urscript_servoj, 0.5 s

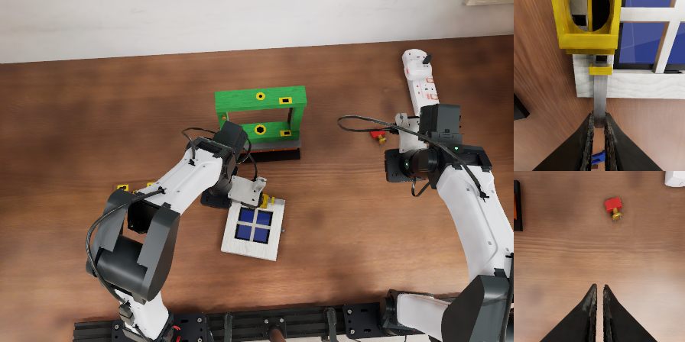R joints -9 82 59 -47 -3 -9, 316 -287 142, 35 1 -93, 1 -100 0, 5. L joints -27 111 69 -50 -2 78, 301 107 38, 1 2 -100, -97 25 0, 10. Camera 27 34 909, 36 -2 -93, -6 -100 -1
servoj([-0.1607, 1.4239, 1.0249, -0.8153, -0.0585, -0.1484]) # right
rq_move(240) # right
servoj([-0.4695, 1.9312, 1.2096, -0.8657, -0.0324, 1.3611]) # left
rq_move(226) # left

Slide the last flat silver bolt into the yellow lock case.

rq_move(243) # right
servoj([-0.4677, 1.9273, 1.2047, -0.8574, -0.0323, 1.3606]) # left
rq_move(188) # left
